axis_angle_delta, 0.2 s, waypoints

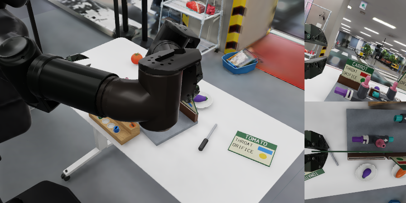R 487 -300 217, 39 12 -91, 92 -13 37, 3. L 368 166 206, 98 -18 -3, -10 -37 -92, 25. Camera -183 -805 890, 53 56 -64, 73 -69 1

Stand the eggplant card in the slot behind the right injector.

right position: 3.1 1.8 -1.0; rotation: 0.20 0.98 0.10 5.9; gripper: 0.0
left position: 0.0 0.0 0.0; rotation: -0.83 -0.52 0.21 0.1; gripper: 2.6
